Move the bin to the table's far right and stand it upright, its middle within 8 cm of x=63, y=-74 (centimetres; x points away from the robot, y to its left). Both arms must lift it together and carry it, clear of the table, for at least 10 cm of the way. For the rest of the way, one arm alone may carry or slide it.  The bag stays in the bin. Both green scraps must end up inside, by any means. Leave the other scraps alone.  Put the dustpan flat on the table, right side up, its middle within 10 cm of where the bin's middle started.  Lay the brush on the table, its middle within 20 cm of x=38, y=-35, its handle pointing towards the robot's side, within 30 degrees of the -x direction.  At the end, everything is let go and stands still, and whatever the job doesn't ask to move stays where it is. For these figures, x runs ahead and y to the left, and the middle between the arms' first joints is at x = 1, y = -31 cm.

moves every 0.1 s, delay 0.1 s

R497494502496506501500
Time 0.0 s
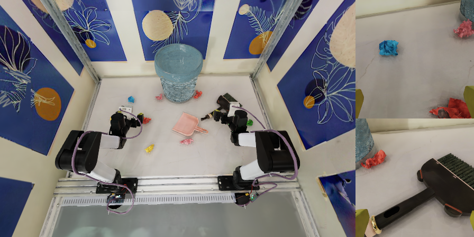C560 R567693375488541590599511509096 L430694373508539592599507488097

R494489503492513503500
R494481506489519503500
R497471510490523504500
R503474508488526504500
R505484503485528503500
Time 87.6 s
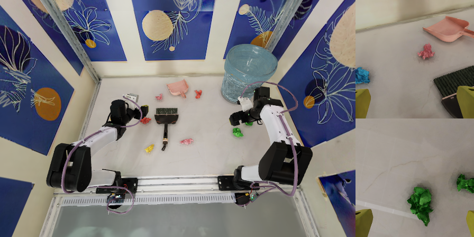C560 R584682350491595530596501527089 L444677375528542586595500469083

R510495458501491502500
R513497454500491502500
R508495462501491502500
R497502477502491502500
R491510489502491502500
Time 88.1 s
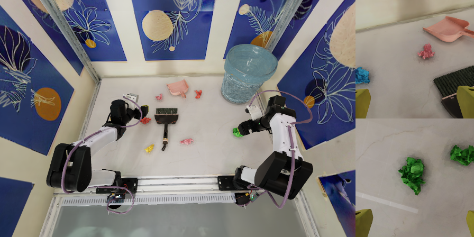C560 R591682338490596527595501532089 L444677375528542586595500469083

R490514494503493502500
R493510499504495501500
R495507504506496501500
R495505506506496501500
R495505506506496501500
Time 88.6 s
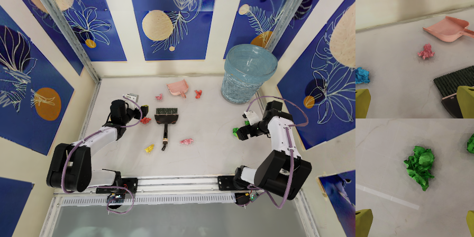C560 R590688335487597523593504536089 L444677375528542586595500469083

R495504505505496501500
R495504505505496501500
R495504505505496501500
R495502504505497501500
R495499503505497501500
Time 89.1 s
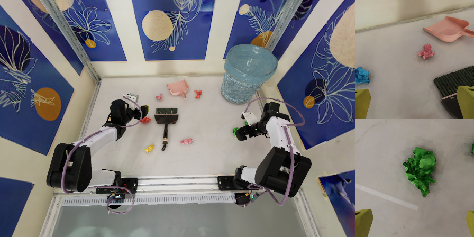C560 R590692336487597522593504538089 L444677375528542586595500469083

R496497503506497501500
R496496502505498501500
R496496501505498501500
R496496501505498501500
R496496501505498501500
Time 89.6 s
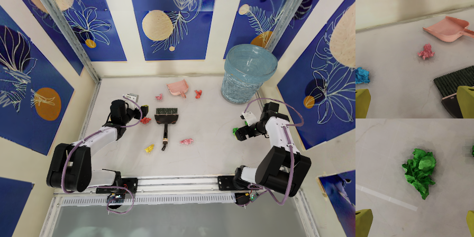C560 R590693336487596523592503538089 L444677375528542586595500469083

R496496501505498501500
R495495501505498501500
R495495501505498501500
R496495501505498501500
R496495500505498501500
R496495501505498501500
R496495500504498502500
R496495501505498501500
R496495501505498501500
R496495501505498501500
R496495500504498501500
R496495500504498502500
R496495501504498501500
R496495501504498501500
R497495501504499501500
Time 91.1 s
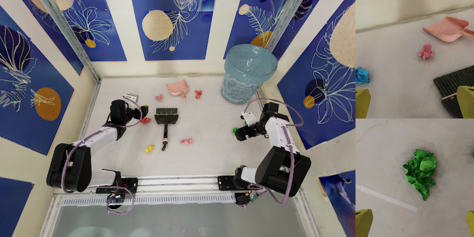C560 R589693336487596523592503539089 L444677375528542586595500469083

R497495501504499501500
R497495501504499501500
R497495501504499501500
R497495501504499501500
R497494500504499501500
R499494501504499500500
R500496501
hold
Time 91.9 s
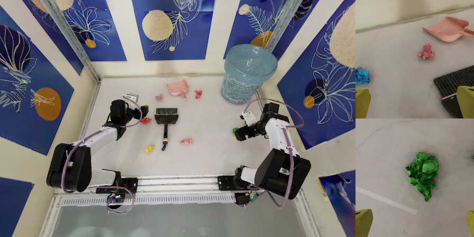C560 R588692336486596526592503540089 L444677375528542586595500469083

hold
hold
R500507505501492500500
R501515510500483500500
R501524514500477501493
R502530516499474501493
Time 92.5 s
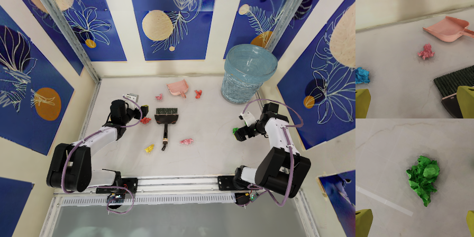C560 R588694338483595525587503549088 L444677375528542586595500469083

R500532518501477500494
R498533519502481500500
R496534517503488500500
R493537514501493500500
R491532510500496500500
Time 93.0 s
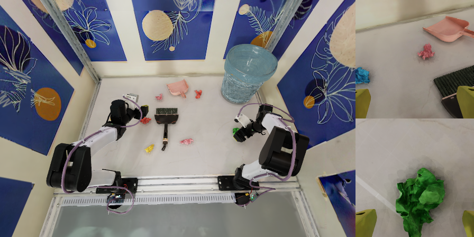C560 R588707343477595520574504567081 L444677375528542586595500469083

R493526510
R497516507501500500460
R500500500
R500500500500500500519
R500500497498500500534
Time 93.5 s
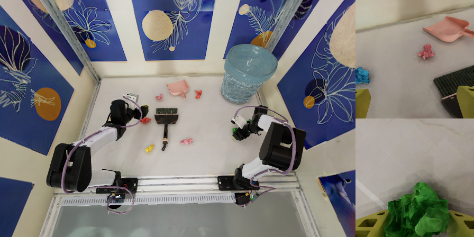C560 R586712345477595522572501570054 L444677375528542586595500469083

R500500498499500500521
R500500497
R500500497
R499501497498500500460
R499501497498500500460
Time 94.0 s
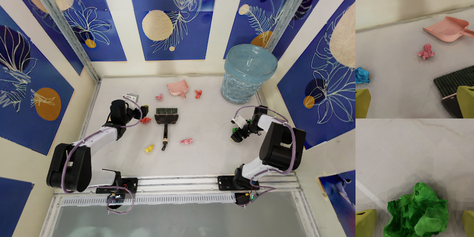C560 R586712346477595522572501570072 L444677375528542586595500469083

R500501497498500500460
R500501497498501500460
R500500497498501500460
R500500497498501500460
R500500497
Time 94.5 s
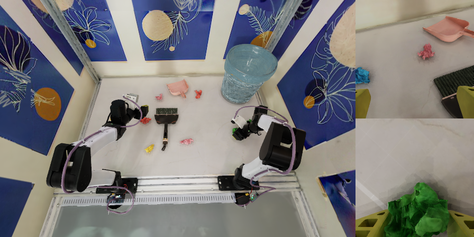C560 R586712346477595522572501570047 L444677375528542586595500469083

R500501497
R500501497
R500500497
R500500497
R500500497
R500500498
R500500498
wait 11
R501476502502504501490
R502452506506508502490
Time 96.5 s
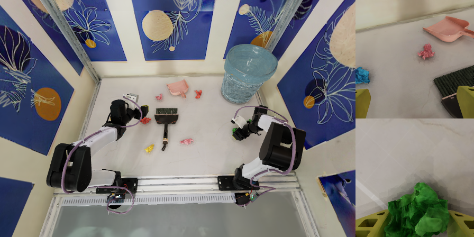C560 R586711345477595522572502569047 L444677375528542586595500469083

R503430512509512503490
R504421516511514504490
R501424513509515506490
R499429510507515508490
R499429511507516509490
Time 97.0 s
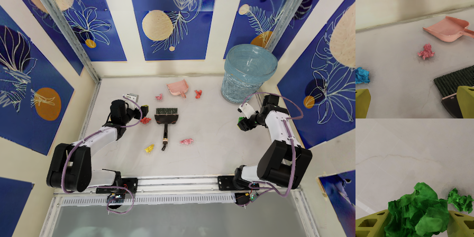C560 R588684350482591537581492559047 L444677375528542586595500469083

R500427513508516509490
R500426514509516508490
R500426515509515508490
R500427516509515508490
R502428519509516508490
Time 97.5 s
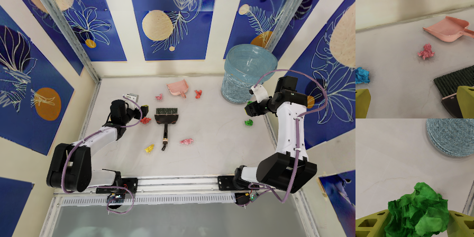C560 R589654355487585552591490540047 L444677375528542586595500469083

R504437530509517508490
R507446540508518508490
R511464546507517507490
R513477548507516506490
R515485549507515504490
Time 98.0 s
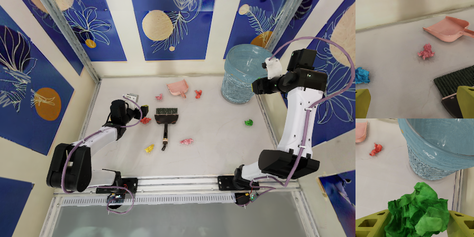C560 R590629367491576565597493521047 L444677375528542586595500469083

R514488542507512502490
R515488547509511501490
R517489552511511500490
R518488562513512500490
R517490555513510499490
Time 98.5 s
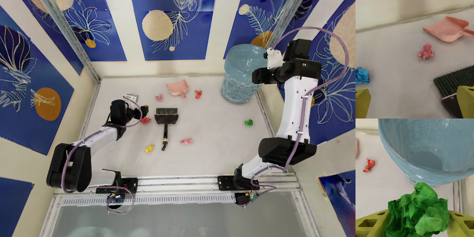C560 R592628378496575566600498508047 L444677375528542586595500469083

R517490556513510499490
R518489558514510499490
R519488565515510498490
R517491556514509498490
R517493556513509498490
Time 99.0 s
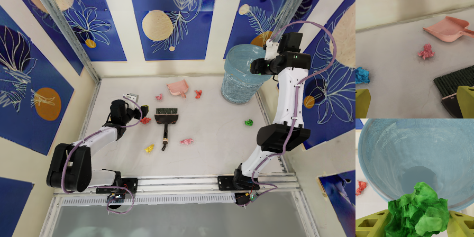C560 R595629392502571570600499498047 L444677375528542586595500469083

R517493557514510499490
R518492564515510499490
R516495553512509499490
R515505548510508499490
R515513545507507499490
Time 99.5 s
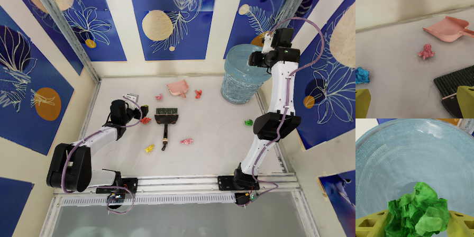C560 R598632408508567574599501488047 L444677375528542586595500469083

R514518546507506499490
R513527543504505499490
R511535536502504499490
R510531531502503498490
R510535530501502498490
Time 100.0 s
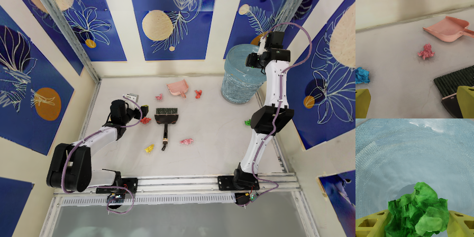C560 R601642417511570571599502483047 L444677375528542586595500469083

R510543531500502499490
R509547530499501499490
R508536526500501499537
R508520523503501498537
R507508520505501498531
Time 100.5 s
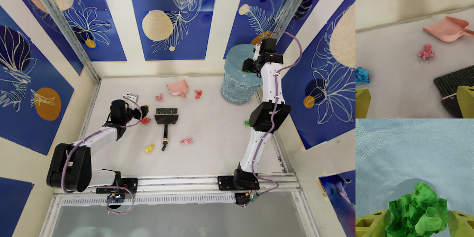C560 R601655420510575566598502482066 L444677375528542586595500469083

R507506518505501498500
R507506518505501498500
R507506518505501498500
R507506518505501498500
R507483515509501497500
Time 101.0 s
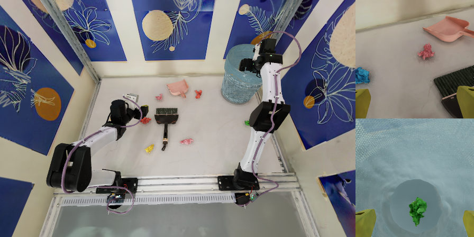C560 R601655421510574566598502483083 L444677375528542586595500469083

R506459511513501496500
R505435505516501496500
R504417499519501495500
R504428478513497496500
R505451458504494496500
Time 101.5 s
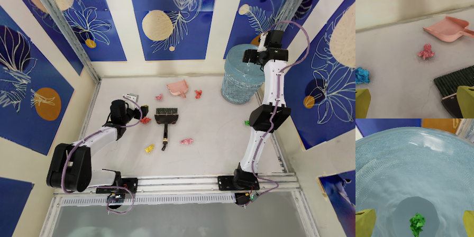C560 R602637423513562577598502483083 L444677375528542586595500469083

R504472446497491497500
R505473443497489497500
R504476445498487497500
R499482462499488497500
R497489463498488498500
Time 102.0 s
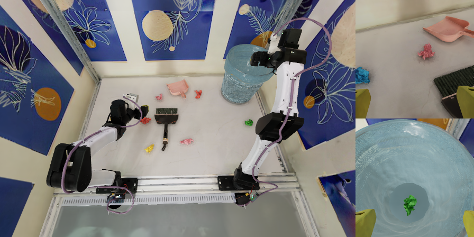C560 R605630405510566574599498489083 L444677375528542586595500469083

R496492461497487498500
R498494452495486498500
R498487460499488498500
R496488460499487498500
R495494458497486498500
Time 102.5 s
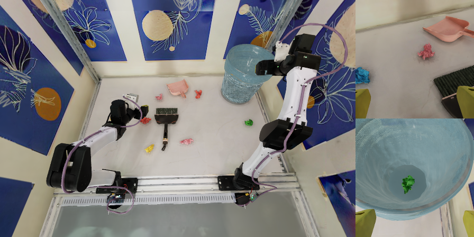C560 R607631392504572569600497498083 L444677375528542586595500469083

R497500452495485499500
R497499462497488499500
R495504464497487499500
R494510465497485499500
R497516460495484499500
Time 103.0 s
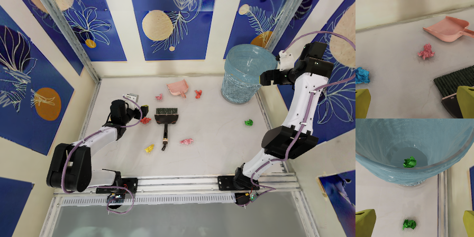C560 R608635378497578563599495510083 L444677375528542586595500469083

R498509468497487499500
R496511473498486499500
R495517475498485499500
R497526472497485499500
R497516478499488499500
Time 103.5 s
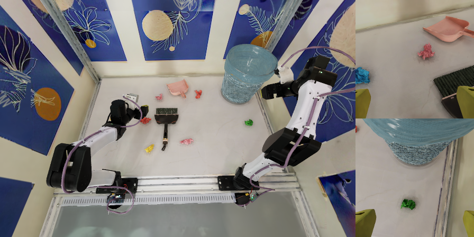C560 R611645366491584553597497522083 L444677375528542586595500469083

R498516482500487499500
R498517483501487499500
R500525480499486499500
R500516486501489498500
R501515490503488498500
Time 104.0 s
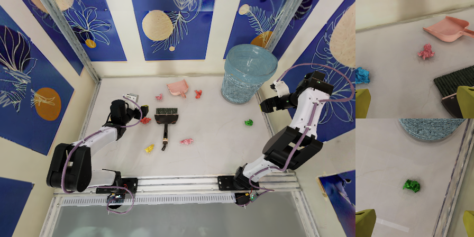C560 R612659357485589542594501533083 L444677375528542586595500469083

R503519490503488497500
R504527486501487498500
R503517491502489498500
R501519496502489497500
R500526499500488497500
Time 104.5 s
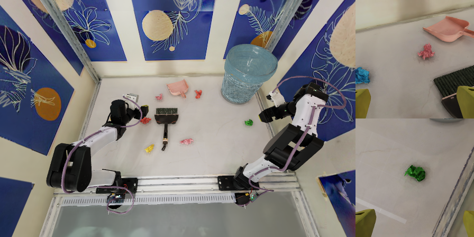C560 R613670352481592535590502543083 L444677375528542586595500469083

R499536497498488498500
R500529499498490498500
R500527503498491498507
R499524506498492498507
R496523507498492499500
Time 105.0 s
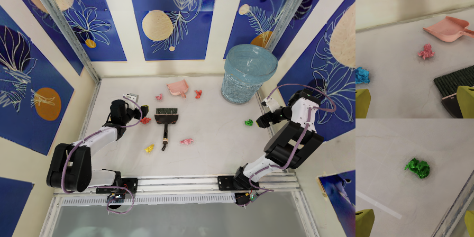C560 R613680351480593530586502551086 L444677375528542586595500469083

R495522506498493499500
R496518504498494500500
R497515503498495500500
R497514503499495500500
R496514502499495500500
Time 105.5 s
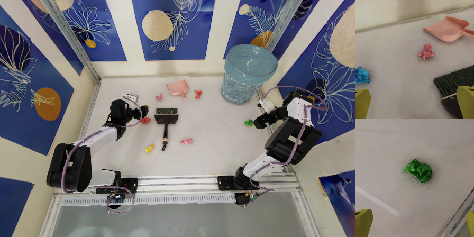C560 R612687353480594526583502556089 L444677375528542586595500469083

R495514501498495501500
R495514501498496501500
R496511501498496501500
R496508500499497501500
R497506499
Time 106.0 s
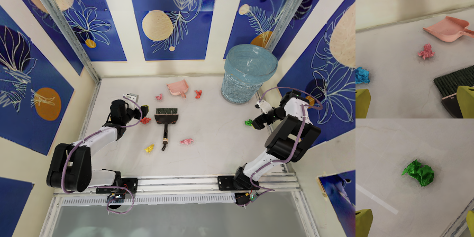C560 R612690354480595524581503558089 L444677375528542586595500469083

R497505499
R497505498
R496505498499498502500
R496505498499498502500
R496505498499497502500
R496505498499498502500
R496505498
R497505498
R496505498
R496505498
R496505498
R496505498
R496505498
R497504498
R497503499
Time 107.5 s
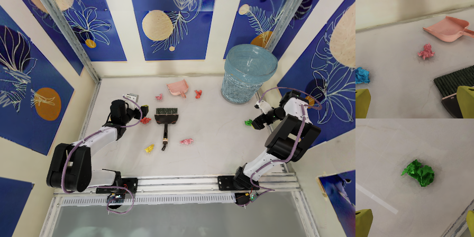C560 R612691354480595523581503559089 L444677375528542586595500469083

R498501500
R498500501
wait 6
R498502502501507500500
R497504503501514500500
R496505504501521500496
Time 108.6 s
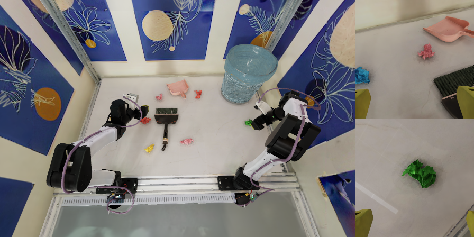C560 R611693354479595523581504558089 L444677375528542586595500469083

R499501506502526499500
R502495507503529497495
R505492508504530495500
R507492509504531494500
R507494508503531494500
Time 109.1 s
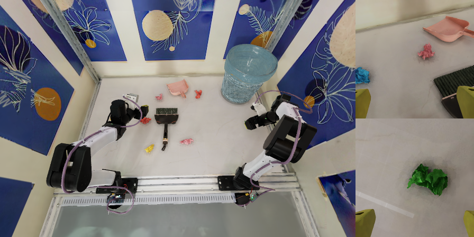C560 R607698354483595524593508535084 L444677375528542586595500469083

R508496509503532494495
R509496509503532495495
R510497509504532494495
R510498510504532494500
R511504512505529494500
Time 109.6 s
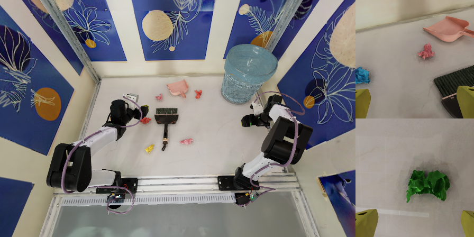C560 R605702355492596526600507504078 L444677375528542586595500470083

R513509515505527494500
R515515516505520494500
R515521517504514494500
R514521514503509495500
R513516513503507495500
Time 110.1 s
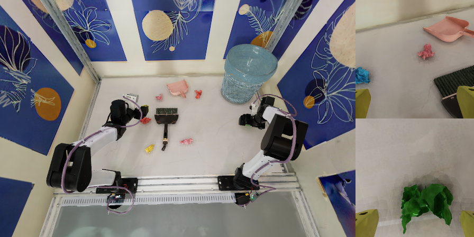C560 R605710358500596527598505483077 L444677375528542586595500470083

R513505511504506495460
R511503507503505496460
R508503502501504497460
R506503500500504498460
R505503500500504498460
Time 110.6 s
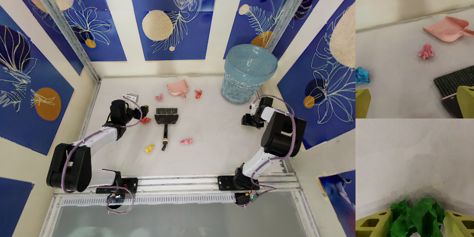C560 R607712361503595530598503481044 L444677375528542586595500470083

R505503500500504498460
R505479501503503498490
R505456502506503497490
R506432503509503496490
R507412506512503495490
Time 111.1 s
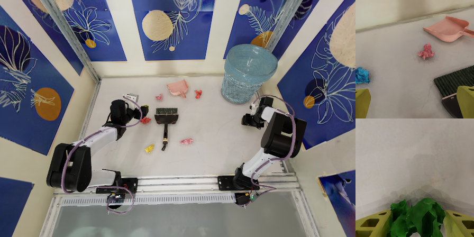C560 R606709360503595530598503480044 L444677375528542586595500470083

R508427507511503496490
R506432501509503497490
R502436494506502499490
R502423495508502499490
R504409497512502497490
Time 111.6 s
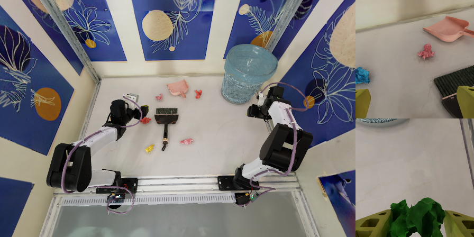C560 R607686363507592540598501481044 L444677375528542586595500470083

R504430495510502498490
R503434491509502498490
R502435489507502499490
R502420493510502498490
R503410495513501497490
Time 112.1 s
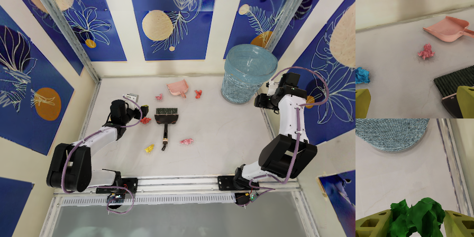C560 R608661365508586550598501481044 L444677375528542586595500470083

R500414502513501497490
R498422509512501498490
R497446522510501499490
R496467530508502500490
R493479534507502501490
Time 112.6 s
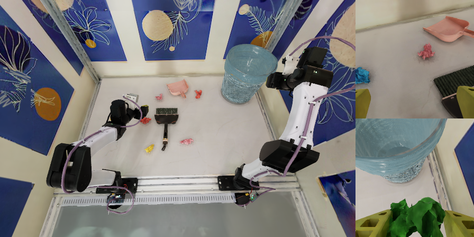C560 R608631371512575565598500482044 L444677375528542586595500470083

R497481524506503500490
R501480526508504499490
R502481531510505498490
R502482541511505497490
R505483536511505496490
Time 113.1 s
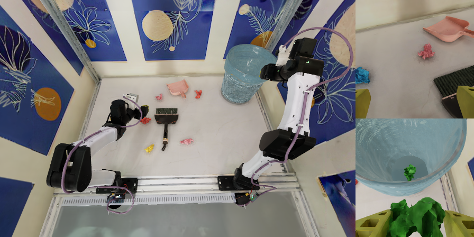C560 R604631383507575566599503485044 L444677375528542586595500470083

R507480538513506496490
R508476541514507495490
R507474549516506495490
R507476541514506495490
R508481539513506496490
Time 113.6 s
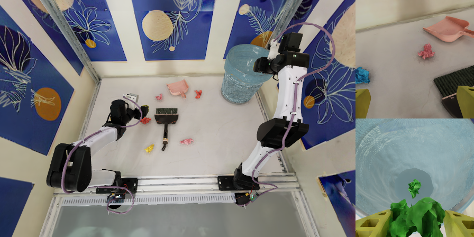C560 R601633398508571570599503486044 L444677375528542586595500470083

R508480541514506496490
R507480548515506496490
R507480537513506496490
R508490532510506497490
R510498528508506497490
